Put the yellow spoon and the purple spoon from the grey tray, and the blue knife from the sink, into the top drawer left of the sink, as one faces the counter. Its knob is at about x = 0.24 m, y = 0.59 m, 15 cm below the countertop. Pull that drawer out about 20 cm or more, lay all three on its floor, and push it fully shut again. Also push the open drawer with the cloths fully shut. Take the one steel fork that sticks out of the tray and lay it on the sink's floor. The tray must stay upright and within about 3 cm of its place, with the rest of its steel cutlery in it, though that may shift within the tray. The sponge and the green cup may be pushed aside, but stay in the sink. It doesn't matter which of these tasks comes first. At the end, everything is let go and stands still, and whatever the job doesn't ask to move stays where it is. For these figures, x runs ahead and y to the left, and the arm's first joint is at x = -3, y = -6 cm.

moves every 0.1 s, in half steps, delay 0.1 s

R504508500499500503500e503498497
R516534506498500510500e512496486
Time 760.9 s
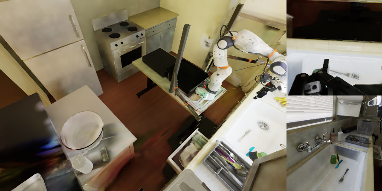C552 R734724426476597507572513568089e677647513

R530570515494500518500e525490472
R548612525490498528500e543486453
R556652539485496537500e560484438
R557682558480492541500e576484429
R549700579476488541500e589488423
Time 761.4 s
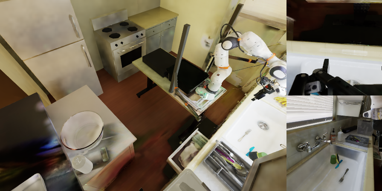C552 R741740432464593504569524568089e683645508

R535708598473482538500e599494426
R516704615473478533500e603500430
R497694625474474526500e606508438
R478676629478472520500e604512447
R463652624482474514500e595516458
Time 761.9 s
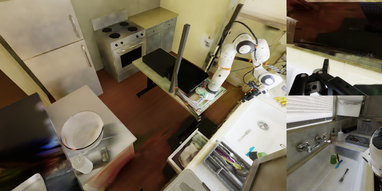C552 R745778454444582484551549571089e700644496

R456624612489476509500e584518467
R458594590492482506500e568518476
R470562556494488502500e548514484
R485534526496494500500e528508488
R497516508
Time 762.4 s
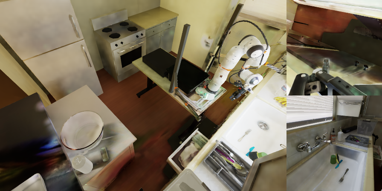C552 R737799474442576472538556574089e713647491

R504506498
R505504496
R504504494
R504504494
R502504495
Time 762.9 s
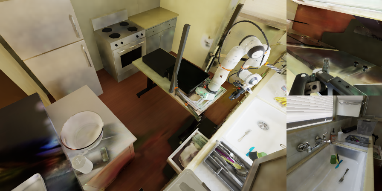C552 R737799474442576471538556573089e714647491

R501504497
hold
hold
hold
hold
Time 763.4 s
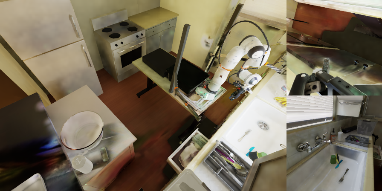C552 R737800474443577471538557573089e715647490

hold
R504500500e502500499
R518506501497496497500e512504493
R538514503493490494500e530512483
R565526510492486491500e551520472
R593540519490484487500e573532458
R621554536492482482500e594546445
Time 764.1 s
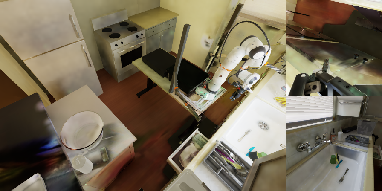C552 R744802474450578462536558573089e719650488

R643568557494482476500e609562434
R662580581499482468500e621578427
R678588607505486461500e625594421
R689592633512490456500e626608418
R694590655520498450500e622624418
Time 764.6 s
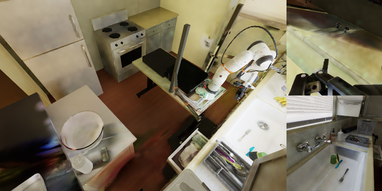C552 R772814488477586455538551577089e735660478

R699582672529504446500e615636419
R697572684538512445500e605646421
R693556685543520447500e595652427
R686542682548526449500e583656434
R676526671550530453500e572656444
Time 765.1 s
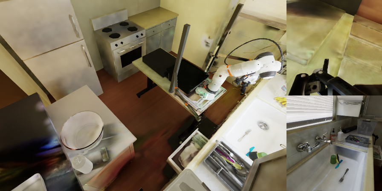C552 R808823521513596474555515582089e752680467

R663514655549532457500e558652452
R647506631547534463500e546644461
R628502609546532470500e538630471
R608502585540530477500e528614479
R583506563530524483500e521592487
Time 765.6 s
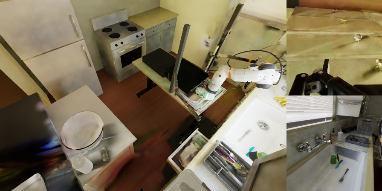C552 R834821544536593496568477570089e759699460

R555510542520516491500e516568496
R527514528512508497500e512544502
R511516517
R503514512
R499512509
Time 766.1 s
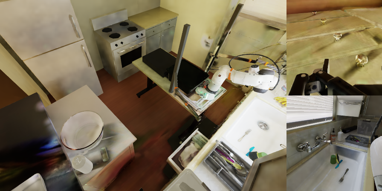C552 R843820550542591503572464559089e761710457

R499512507
R499512507
R498512505
R500510504
R502508504
R503508501
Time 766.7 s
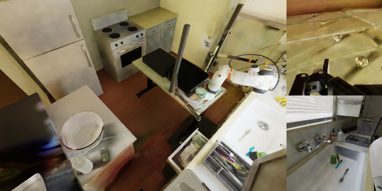C552 R842821551541591504573465559089e761711457

R503506501
hold
hold
hold
R498498496
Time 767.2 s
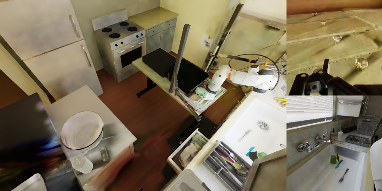C552 R843822551541591503572465560089e762711459

R498498496
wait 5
R514504498497502493492
R530510498496504486492
R549518497493508479484
R557524502494510474490
R547522508496510480492
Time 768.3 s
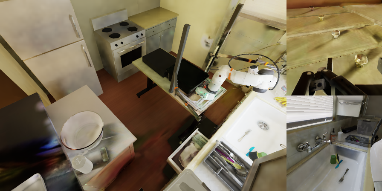C552 R847823549546589501570463561074e763711460

R542524513499510483487
R539524510500510485487
R539526505498510486490
R532526504500508489500
R526524506501508491500e509544507
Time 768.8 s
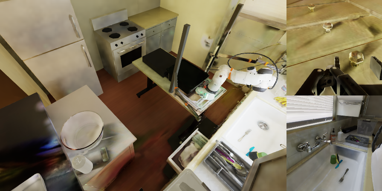C552 R853826549554584498568458560057e765714464

R525522507501508491500e506546504
R522522506499508492500
R522522506500510494500
R522520506500510494500
R520518507500510494500
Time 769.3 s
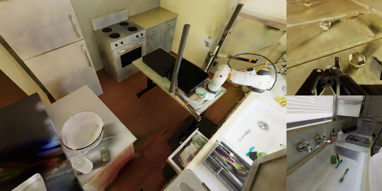C552 R856830549557582497567456560058e766718465

R516514506500508494500
R510510504500508494500
R508508503498508496500
R508508503498508496500
R507506501498508496500e503522501
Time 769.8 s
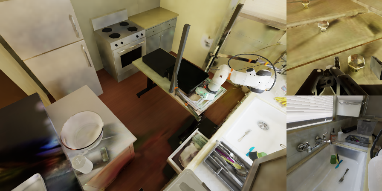C552 R858831549558582497567455559058e766720465

R506506504500506496500e503522501
R502504506
R502502504
hold
R502496499
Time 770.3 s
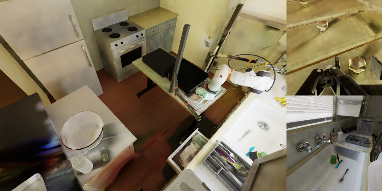C552 R858832550559580494568454557058e767722466

R501494497
R499496498
R497498497
R497498497
R497500497
R497500497
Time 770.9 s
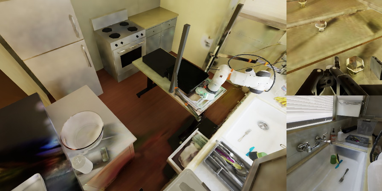C552 R859832550559580494568454557058e767723466

R496500500
R496500500
R496500500
R496500502
R496500502499498503460
R496498502498498501460
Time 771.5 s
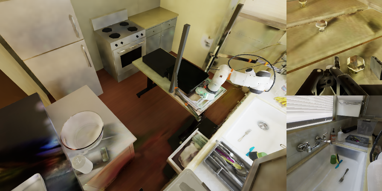C552 R859832550559580495568454557055e766723466

R498498501498500501460
R497498499500500500460
R499500498500500500465
R498500496499500503471
R498500496499500503471
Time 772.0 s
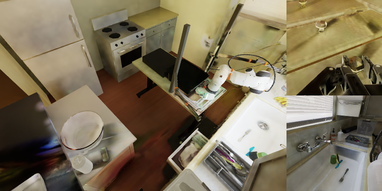C552 R859832550559580495568454557030e766723466

R498500496499500503471
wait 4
R484500513504498505490
R469500530508494508490
R456500549514492512490
R441500566517488515490
R431500577520486517490
R425500584522484517490
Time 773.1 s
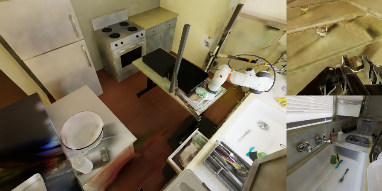C552 R855831555556583499569454557030e766723465

R424500587522484517490
R424500587524484516490
R425500584524484516490
R425500584524484516490e502500504
R427500583523482514490e503498507
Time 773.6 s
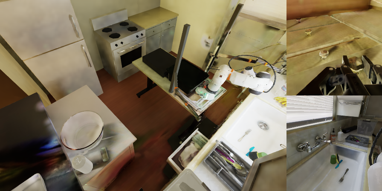C552 R846831565549586510569454556030e766725465

R425500584521482515490
R425500584519484514490
R425500584515486511490
R424500587512488508490
R422500587511490506490e514488538
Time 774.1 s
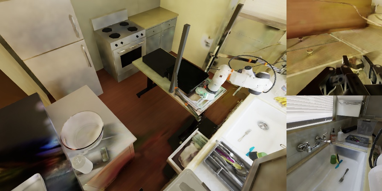C552 R837831575542588521569454556030e766726465

R435500573509492505490e512484534
R438500570506494504490
R444500563
R450500556502498499490
R459500546
